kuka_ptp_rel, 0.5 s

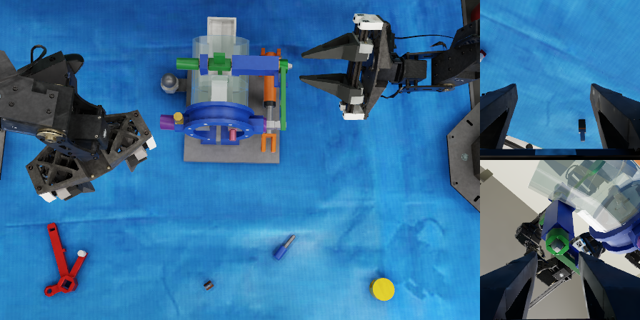R joints -38 13 66 143 81 -37, 116 -117 155, 2 100 1, -72 2 -69, 27. L joints -5 -7 28 -7 67 -123, -51 166 155, -11 -2 -99, 51 -86 -4, 49. Camera -168 -2 809, 21 -2 -98, 1 -100 2

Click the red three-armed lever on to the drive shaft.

R: GRIP(26.5)
L: PTP_REL {A1 -9.48, A2 -1.35, A3 5.49, A4 1.17, A5 -5.04, A6 3.93}
L: GRIP(49.5)
